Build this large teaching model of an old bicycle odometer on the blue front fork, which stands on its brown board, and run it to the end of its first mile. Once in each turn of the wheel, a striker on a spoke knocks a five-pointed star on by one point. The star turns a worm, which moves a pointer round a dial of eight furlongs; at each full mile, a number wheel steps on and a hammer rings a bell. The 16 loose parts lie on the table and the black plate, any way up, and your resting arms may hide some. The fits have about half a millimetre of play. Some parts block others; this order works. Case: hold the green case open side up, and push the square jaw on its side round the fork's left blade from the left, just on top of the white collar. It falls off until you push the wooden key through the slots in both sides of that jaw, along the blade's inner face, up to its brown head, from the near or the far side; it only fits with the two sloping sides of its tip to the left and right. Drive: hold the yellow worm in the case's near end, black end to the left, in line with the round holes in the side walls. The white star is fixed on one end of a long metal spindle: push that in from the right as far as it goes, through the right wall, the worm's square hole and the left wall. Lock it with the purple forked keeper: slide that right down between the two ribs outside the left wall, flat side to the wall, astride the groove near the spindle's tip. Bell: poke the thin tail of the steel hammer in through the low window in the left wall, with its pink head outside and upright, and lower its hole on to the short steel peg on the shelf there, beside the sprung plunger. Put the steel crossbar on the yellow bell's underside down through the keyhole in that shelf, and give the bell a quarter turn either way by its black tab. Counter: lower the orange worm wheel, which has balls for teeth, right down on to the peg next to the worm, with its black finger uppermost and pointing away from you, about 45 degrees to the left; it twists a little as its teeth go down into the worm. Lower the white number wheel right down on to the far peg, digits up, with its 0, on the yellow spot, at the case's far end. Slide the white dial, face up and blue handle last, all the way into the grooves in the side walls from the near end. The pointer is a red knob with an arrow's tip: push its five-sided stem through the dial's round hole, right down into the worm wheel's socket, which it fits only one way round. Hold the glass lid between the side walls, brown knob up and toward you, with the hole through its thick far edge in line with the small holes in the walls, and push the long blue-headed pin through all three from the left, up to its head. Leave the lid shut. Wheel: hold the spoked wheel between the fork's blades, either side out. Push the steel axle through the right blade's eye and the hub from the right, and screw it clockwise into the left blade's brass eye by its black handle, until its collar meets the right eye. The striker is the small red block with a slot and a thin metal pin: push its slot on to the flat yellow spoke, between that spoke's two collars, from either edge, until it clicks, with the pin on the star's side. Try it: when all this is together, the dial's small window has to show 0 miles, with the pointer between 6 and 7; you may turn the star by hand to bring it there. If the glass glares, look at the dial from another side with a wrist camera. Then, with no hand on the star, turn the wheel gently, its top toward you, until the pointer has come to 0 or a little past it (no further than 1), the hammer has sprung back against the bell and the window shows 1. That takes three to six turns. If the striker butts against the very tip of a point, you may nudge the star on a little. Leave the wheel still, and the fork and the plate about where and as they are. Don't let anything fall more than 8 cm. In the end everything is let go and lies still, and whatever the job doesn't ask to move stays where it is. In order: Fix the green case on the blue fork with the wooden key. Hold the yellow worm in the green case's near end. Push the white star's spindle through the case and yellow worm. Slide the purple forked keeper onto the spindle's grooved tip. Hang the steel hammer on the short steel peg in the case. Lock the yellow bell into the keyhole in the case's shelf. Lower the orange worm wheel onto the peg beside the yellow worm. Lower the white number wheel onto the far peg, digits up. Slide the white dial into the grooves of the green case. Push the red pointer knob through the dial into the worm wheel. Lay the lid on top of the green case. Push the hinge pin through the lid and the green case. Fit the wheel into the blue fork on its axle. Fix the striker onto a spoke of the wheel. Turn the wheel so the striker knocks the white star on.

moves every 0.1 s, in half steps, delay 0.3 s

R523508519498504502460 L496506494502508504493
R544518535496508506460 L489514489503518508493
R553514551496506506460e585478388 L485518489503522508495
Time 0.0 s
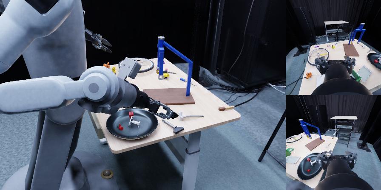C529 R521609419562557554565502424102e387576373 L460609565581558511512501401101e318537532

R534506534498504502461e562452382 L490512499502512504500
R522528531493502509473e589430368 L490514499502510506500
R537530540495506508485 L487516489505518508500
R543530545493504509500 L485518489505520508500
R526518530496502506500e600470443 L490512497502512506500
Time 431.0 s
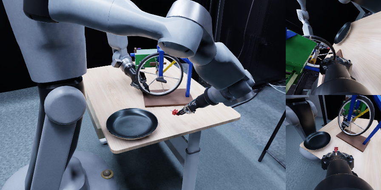C529 R536642467444569545565503576009e522536388 L506645511550528418446584496014e457535574

R493398545489520519492
R493398541489520521492
R495398542491522519492
R495418542489522519492
R493438545487522521492
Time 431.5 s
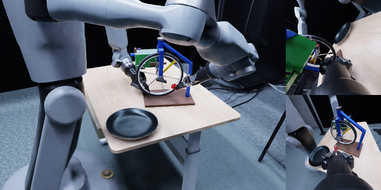C529 R534616478440563550576523561009e522528384 L506645511550528418446584496014e457535574

R491466545487522521492
R493482545489524521492
R491498545487524523492
R489510543487522523492
R491516541489520519492
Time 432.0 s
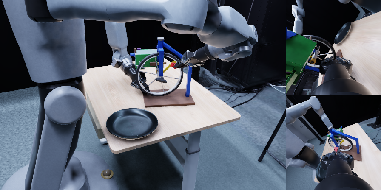C529 R533600489440557557580544540009e522523385 L506645511550528418446584496014e457535574

R496516532489518517492
R496512526491514515492
R499508514496508506492
R499506510496508504492
R497506512494508506492e505488510
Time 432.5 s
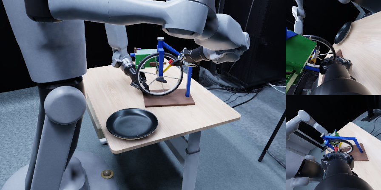C529 R531602499442552563576562519009e523526388 L506645511550528418446584496014e457535574

R495506512496506506492e505484516
R499508510496504504492
R499506508496506504492
R499506510496506504492
R495506508496506506492e505486514
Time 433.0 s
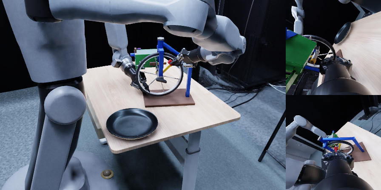C529 R530603503443550565573567512010e524525390 L506645511550528418446584496014e457535574

R497506508496504504492e505480516
R500506500
hold
hold
hold
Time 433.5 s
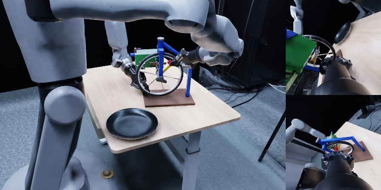C529 R530604505444549567571570507010e525523392 L506645511550528418446584496014e457535574

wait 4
R498500504
R499500508
R499500512
R499500512e505486520
R499500512e505482522
R501502508
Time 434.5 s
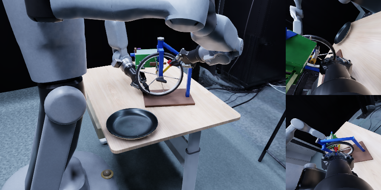C529 R530604506444550566571570507010e525523393 L506645511550528418446584496014e457535574

R501502508
R501502510
R499500510e503488520
R499500512e503486522
R499502510
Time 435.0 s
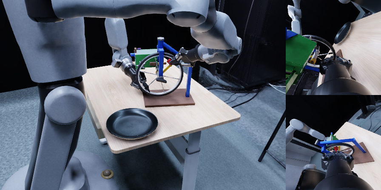C529 R530604509444550566571570507010e526521397 L506645511550528418446584496014e457535574

R501502508
R500500506
R500500506
R498500506e503490516
R498500502e501490514
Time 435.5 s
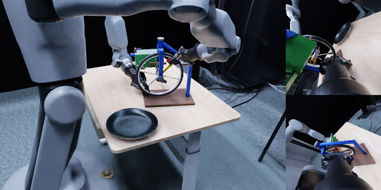C529 R529604511444550566571570507010e526519400 L506645511550528418446584496014e457535574

R500502498
hold
hold
hold
R500502500502500502492
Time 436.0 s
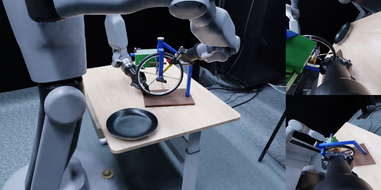C529 R529605512444550566571570507010e527518402 L506645511550528418446584496014e457535574

R502504500
R504508500
R504508502502500502492
R504510502
R506510500e501494514
R506508502e501490516
R508512501
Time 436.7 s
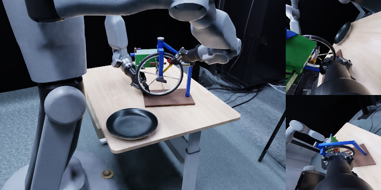C529 R530605512444548567570571508010e527519403 L506645511550528418446584496014e457535574

R510514501
R512514501
R500500500500500500492
hold
hold
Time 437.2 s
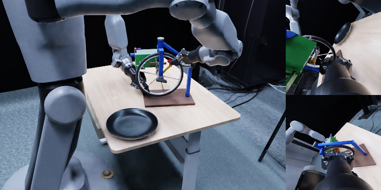C529 R531606512442547567569572509010e527519406 L506645511549528418446584496014e457535574

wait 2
R502504500
R502506498498502498492
R504508498
R506510498
R508512499
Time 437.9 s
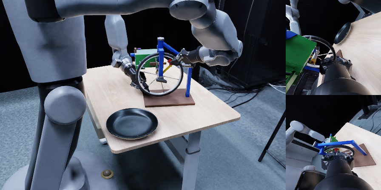C529 R531606512443547567569572509010e527519406 L506645511549528418446584496014e457535574

R510514499
R512516499e501496512
R514518499e501496512
R500500500500500500492
hold
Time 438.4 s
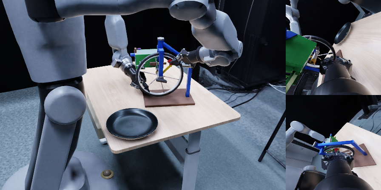C529 R531606512442546567568572509010e527519406 L506645511549528418446584496014e457535574

hold
hold
hold
hold
R500502498
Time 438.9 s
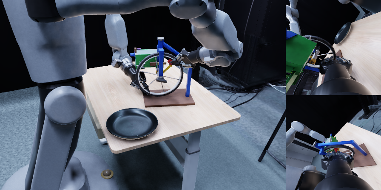C529 R531606512442546567568572510010e527518407 L506645511549528418446584496014e457535574

R500500498
R498500496
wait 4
R502504498
R504506498
R506508500
R508510499
R510510499
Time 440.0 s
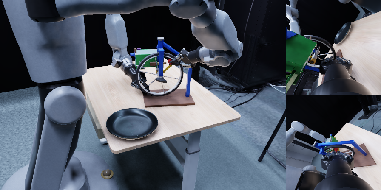C529 R530606512442546567568572510010e527518406 L507645511550528418446584496014e457535574

R512512499
R514514499
R516516499
R516518499
R518520499
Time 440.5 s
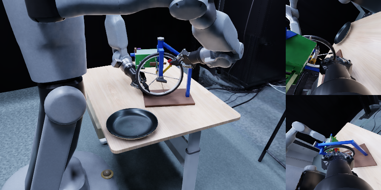C529 R531606512441544567567573511010e527519408 L506645511549528418446584496014e457535574

R520520499
R500500500500500500492
hold
hold
hold
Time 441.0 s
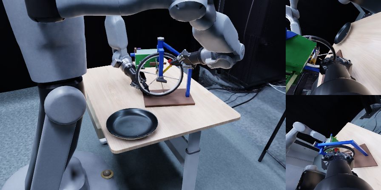C529 R531606512440543567566574512010e527520409 L506644511549528418446584496014e457535574

hold
R504504500
R506506500
R506508502
R508508501
R508508499
R508508499
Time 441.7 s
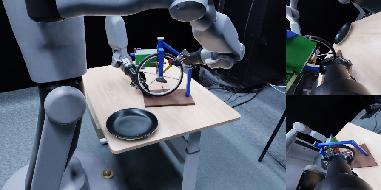C529 R531606512440543567566574512010e527520409 L506645511549528418446584496014e457535574

R508508501
R508508501
R508508499
R508508499
R508508501
R508508501
R508508499
R508508499
R508508501
R508508501
R508508499
R508508499
R506506500498500498492
R504504500496498498492
R502502500494496496492
R500498500494496498492
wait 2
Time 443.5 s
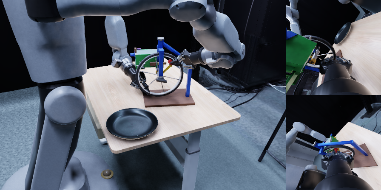C529 R531606512439544566566574512010e527520410 L506645511549528418446584496014e457535574

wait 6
R500500500500500496492
R500500500498502494492
R498500500498504494492
R496498500498504496492
R496498500
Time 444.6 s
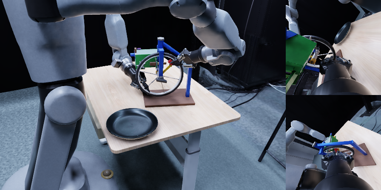C529 R531606512439547564568573510010e527519411 L506645511549528418446584496014e457535574

hold
hold
hold
hold
hold
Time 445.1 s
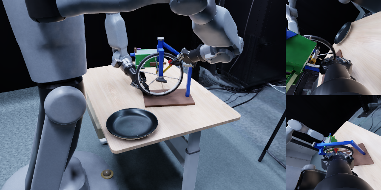C529 R531606512442550564570571508010e527517409 L506645511550528418446584496014e457535574

R502502500
R504504500
R506506502
R508508501
R508508499
R508508499
R508508501
R508508501e501496514
R508508499e501496514
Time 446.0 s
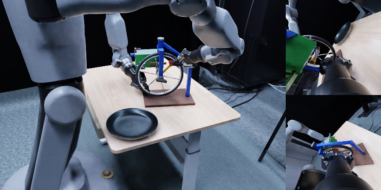C529 R532607512441549564569572508010e527518410 L506645511550528418446584496014e457535574

R508510497
R508508499
R508508499
R510510499
R512512499
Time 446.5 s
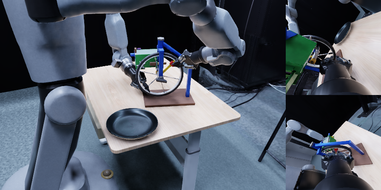C529 R533608512441549564569572508010e527518412 L506645511550528418446584496014e457535574

R512514497
R514514495
R514514495
R514514495
R514514495
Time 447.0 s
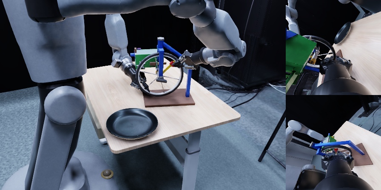C529 R533609512440548564568573509010e527519413 L506645511549528418446584496014e457535574

R514514495
R514514495
R514514495
R514514495
R514514495
R512512495
R510510493
R508508493
R506506494
R504504494
R502502494
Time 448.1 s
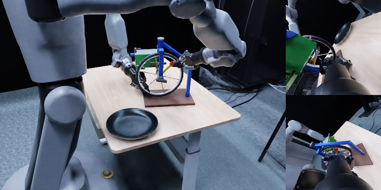C529 R533609512440548564568572509010e527519413 L506645511549528418446584496014e457535574

R502502494
R504504496
R504504496
R504504496
R504504496
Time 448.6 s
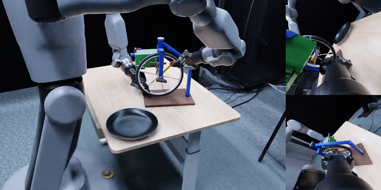C529 R533609512441549565569572508010e527518412 L506645511549528418446584496014e457535574

R504504496
R504504496
R504504496
R504504496
R502504498
R502504498
R504504498
R502502498
R500502498
R498500500
R498498500
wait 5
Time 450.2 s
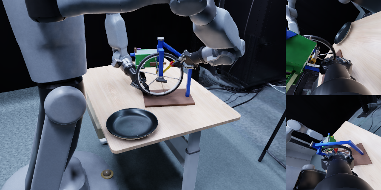C529 R533608512442550564570571508010e527517412 L506645511550528418446584496014e457535574

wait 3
R498500500500500500514 L500500500500502500514
R498500500500500500512 L500500500500502500514
R500500502500498500509 L500500500500500500511
R502498504 L496504498
R502498504 L494504496
L494504496
L494504496
L494504496
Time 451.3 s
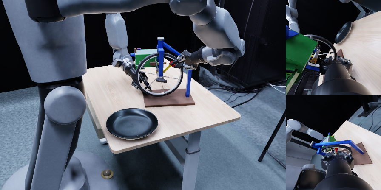C529 R533608512441550564569572508020e527517412 L507644512550527418446584496026e457534574

L494504496
L496504498
L496504498
L496502498
L496502498
L498502500
L498502500
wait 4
R517486481 L483494523
R536470462502502498500 L469486548
R538474465 L477488546
R520464469504504498480 L479488539
R504450464508504497480 L473482546
R507440455510506497489 L468484558
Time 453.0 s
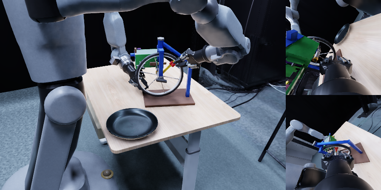C529 R537605508442549564570571509020e527515408 L503643517549528418446584496026e455533577

R495444460512510497500e480476409 L468482558
R486448465514512495500e473484400 L468480560e450484533
R478446465516512497500 L468482564e444486536
R483462481512506499500 L483488543
R475480492510510499500 L485484541
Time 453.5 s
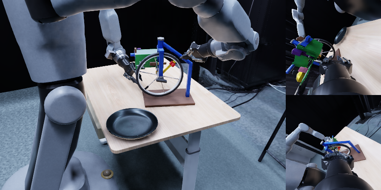C529 R539593498448546572573568509000e524509393 L495638529549528417446584496026e448529582

R468488498514516499500 L473480550
R459486493516518499500 L466482566
R468490496510510501500 L481488541e461494519
R464496500510510501500 L491478541504502498500e461482517
R464504504512518499500 L491462549506506498500
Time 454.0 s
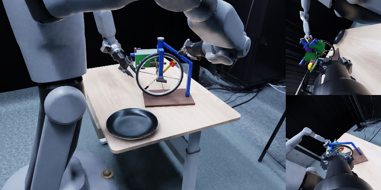C529 R534587494459538583576565508000e517509375 L488634542549528417446584496026e438526588

R450508501512520503500 L492456563508504497500
R464504502508512503500e478524463 L495476538
R462518508506512504500e484530475 L510470525510504497500
R459532517508518501500 L522450523514512495500
R441544516508518505500 L532434526516514493500
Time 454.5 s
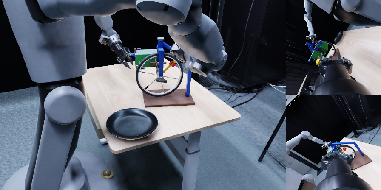C529 R527587494472530591577563503000e510512363 L484627554546531417447585501026e431519591

R460526509506510506500 L513466513510508497500
R463532510504510506500 L515466511508506497500
R465542520506518504500 L519456511512510499500
R445556522504516506500 L537438518516514495500
R459538513502510506500e502538506 L521462511510508497500
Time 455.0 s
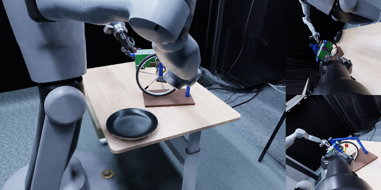C529 R518594498485523596577564497000e508520360 L488616559541538417451586515026e434507588

R461536515504510506500e503544508 L519470511512508497500
R463542520506516504500 L525464510516510497500
R445556524504516506500 L541450509520512493500
R463538514504512504500 L522470507512508497500
R478516503e490530495 L530476502518510495500
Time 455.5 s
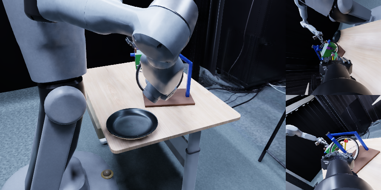C529 R511605502499518598574566489000e510529362 L495605562535547419455584529026e439496583

R496504498e485516485 L546474505528514492500
L566468496531514488500
L560484492531512488500
L555494486531512490500
L557498484531512490500e548460431
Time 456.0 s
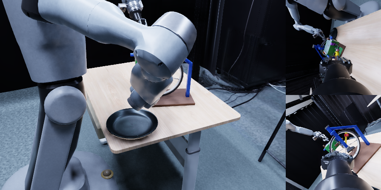C529 R505611505505515599572568486000e510538365 L506596564530561426465579550026e444484574

L559502476531512490500e549464425
Re489510489 L555510478533510490500
Re487510487 L554514472533508490500
L556518464531508490500
L532512472518506495500e499488488
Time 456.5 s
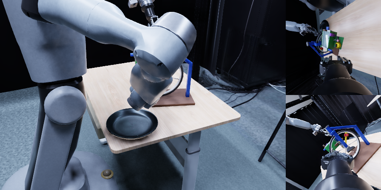C529 R504611505505516599572568486000e510538365 L522596561530578445479562576026e453474560

L526518472516504495500e490492503
L542524469521502489500
L539520457517504491500
L533526460518502493500e504500496
Re491508491 L538532463521500491500e500506506
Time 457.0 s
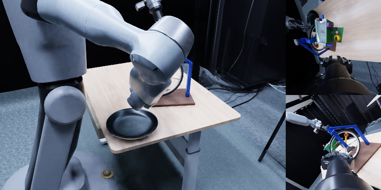C529 R504611505505516599572568486000e509539363 L534600556535586464487543589026e456469552

Re491508491 L537530449515500491500
L518522467510500497500
L512520475508502497500e499512518
L519518481510500495500e494518530
L516518473508500495500
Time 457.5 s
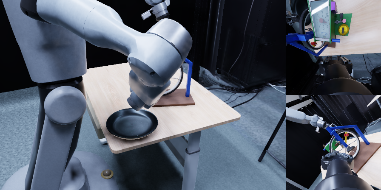C529 R504611505505516599572568486000e508540362 L544607547542588479490528596026e459469547

L515514477508500497500
L509514483506500500500e498518526
L509512487e489522543
L507508487500500498500
Re491506493 L507506489504500498500
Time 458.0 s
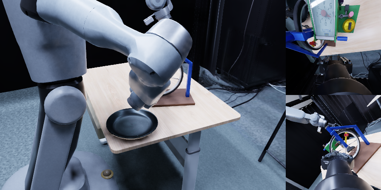C529 R504611505505516599572568486000e507540362 L549610543545588487491519598026e461472549

Re491508493 L505508492e495516522
L505510488502500498500e492522533
L505508492
L501504490
L500504496
